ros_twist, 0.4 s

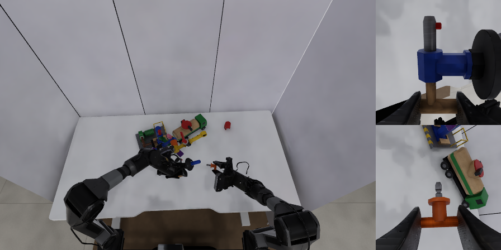R 284 -143 152, 63 60 -50, 66 -8 75, 35. L 239 12 170, 0 -53 -85, 2 -85 53, 34. Camera -105 -28 1071, 56 1 -83, 2 -100 -1

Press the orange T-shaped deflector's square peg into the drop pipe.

right_twist: {linear: {x: -0.007, y: 0.012, z: 0.072}, angular: {x: -0.38, y: -0.48, z: 0.28}}
right_gripper: {position: 0.000}
left_twist: {linear: {x: 0.000, y: 0.000, z: 0.000}, angular: {x: 0.00, y: 0.00, z: 0.00}}
left_gripper: {position: 0.000}
